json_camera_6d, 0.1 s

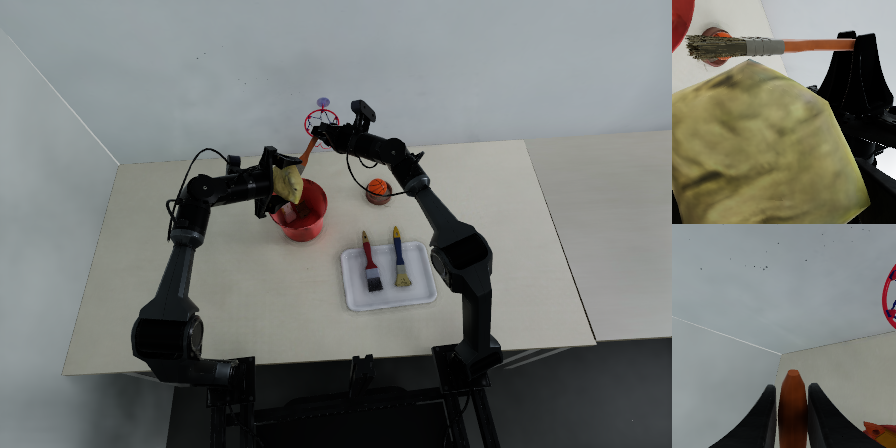R -41 -228 950, -77 -36 53, 50 17 85, 17. L -103 -102 866, 71 -20 68, 23 -84 -50, 85. Camera 1071, -2 -47 -88
{"right": {"position": [-0.041, -0.228, 0.950], "rotation": [0.389, -0.920, -0.051, 0.504, 0.166, 0.847], "gripper": 0.017}, "left": {"position": [-0.103, -0.102, 0.866], "rotation": [-0.666, -0.508, 0.545, 0.233, -0.837, -0.496], "gripper": 0.085}}

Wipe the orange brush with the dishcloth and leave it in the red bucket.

{"right": {"position": [-0.040, -0.229, 0.947], "rotation": [0.392, -0.918, -0.055, 0.501, 0.163, 0.850], "gripper": 0.015}, "left": {"position": [-0.078, -0.097, 0.873], "rotation": [-0.648, -0.566, 0.511, 0.218, -0.780, -0.587], "gripper": 0.070}}
